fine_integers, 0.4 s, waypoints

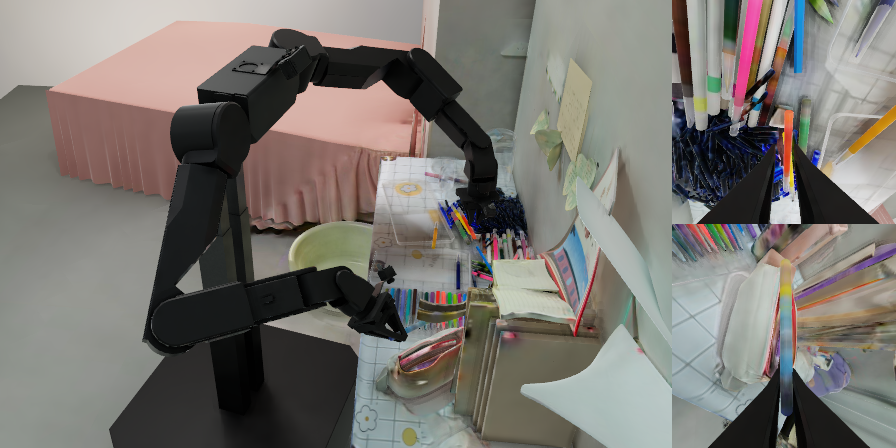R 518 -243 134, 76 8 -64, 63 -35 70, 12. L 574 342 47, 0 0 -100, -88 -48 0, 19. Base. Camera 719 -1201 1067, -27 78 -56, 94 33 0
51780,-24280,13424,20419,14828,10197,1151,57423,34250,4702,27018,-15952,22,1917,0,0,0

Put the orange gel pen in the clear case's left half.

52605,-25318,12709,20263,14788,9893,0,57429,34231,4665,27011,-15998,17,1910,-6,7,-5
